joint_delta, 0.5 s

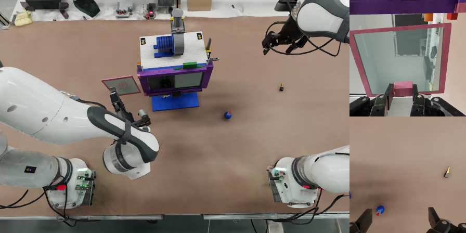R joints 19 -17 -2 -129 0 113 18, 445 -388 331, 0 0 -100, 1 -100 0, 86. L joints -9 18 -77 -153 84 65 -71, 302 276 271, 92 39 2, 2 -1 -100, 31. Camera -51 23 935, 35 0 -94, 0 -100 -1

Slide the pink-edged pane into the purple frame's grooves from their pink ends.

R500500500500500500500501 L487506509502498498497469
